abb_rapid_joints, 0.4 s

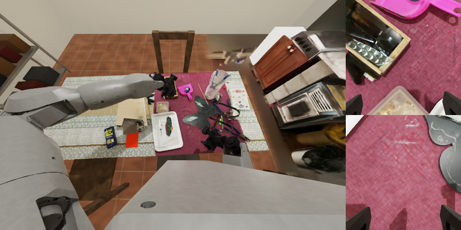R joints 38 0 -2 135 60 -37 76, 265 -153 103, 30 35 -89, 76 -65 1, 69. L joints 70 47 -95 -101 90 47 -20, 591 91 165, 31 -28 -91, -68 -74 0, 79. Torso joints -265. Base. Head 0 68. Camera 163 62 766, 38 1 -93, 0 -100 0
T_ROB_R: MoveAbsJ [38.3,0.5,-1.6,135.1,60.2,-37.2,76.4], vmax, fine, tool0;
T_ROB_R: g_MoveTo 69.0;
T_ROB_L: MoveAbsJ [69.7,47.1,-94.8,-100.7,90.2,46.6,-19.8], vmax, fine, tool0;
T_ROB_L: g_MoveTo 78.8;
Set_torso [-264.9];
Set_base [0.0,0.0,0.0];
Set_head [0.0,67.8];

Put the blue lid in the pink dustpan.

Stop;
